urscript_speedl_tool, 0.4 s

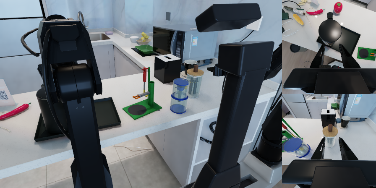R 348 325 833, -38 26 89, 92 0 39, 41. L -291 268 581, -46 73 50, 73 -1 68, 45. Camera 533, 0 49 87, 100 0 0

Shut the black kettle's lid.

halt
